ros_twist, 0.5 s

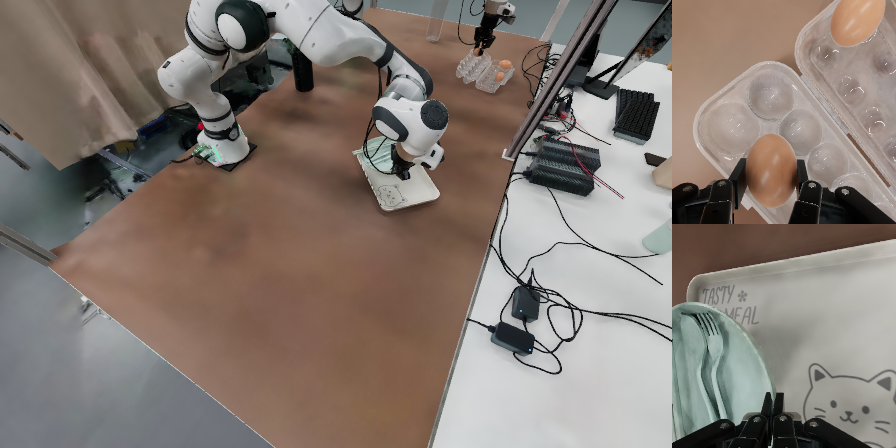R 635 -376 81, -27 35 -90, 65 -63 -44, 4. L 680 645 79, 0 0 -100, 69 -72 0, 42. Camera 821 -1098 778, -29 50 -82, 87 49 -2

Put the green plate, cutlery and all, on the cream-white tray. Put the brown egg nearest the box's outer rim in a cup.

right_twist: {linear: {x: 0.014, y: 0.016, z: -0.030}, angular: {x: 0.00, y: -0.01, z: 0.04}}
right_gripper: {position: 0.000}
left_twist: {linear: {x: 0.002, y: 0.001, z: -0.002}, angular: {x: 0.00, y: 0.00, z: 0.00}}
left_gripper: {position: 0.003}
